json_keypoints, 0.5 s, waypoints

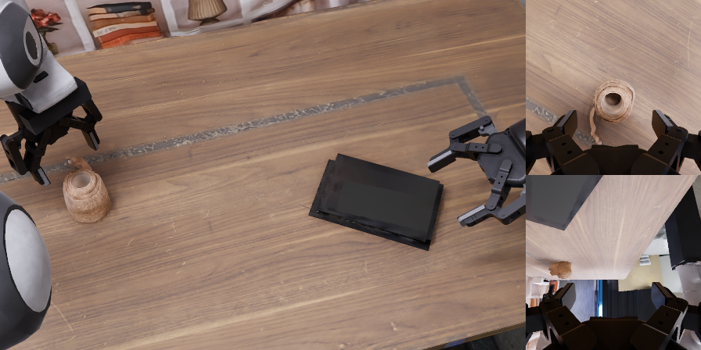R 437 -302 182, -2 86 -51, -100 -2 1, 85. L 681 196 118, -18 -11 -98, -52 85 1, 85. Camera 48 68 888, 56 -16 -81, -27 -96 0
{"right": {"points": [439.3, -405.4, 242.6, 489.5, -301.0, 181.5, 384.7, -302.7, 182.5]}, "left": {"points": [702.7, 208.7, 235.5, 653.3, 240.7, 118.5, 708.1, 151.5, 117.8]}}

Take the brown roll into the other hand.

{"right": {"points": [439.3, -405.7, 242.5, 489.5, -301.3, 181.4, 384.6, -303.0, 182.5]}, "left": {"points": [697.4, 200.0, 177.3, 652.3, 236.2, 59.8, 697.1, 141.8, 60.0]}}
